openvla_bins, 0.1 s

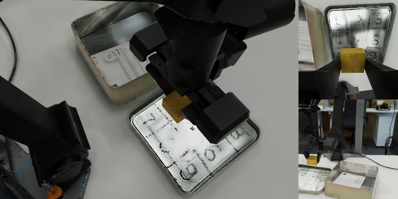R 45 5 490, -4 47 88, 59 72 -36, 35. Camera 526, 0 -45 -89

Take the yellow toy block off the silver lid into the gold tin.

127 126 127 128 128 128 0
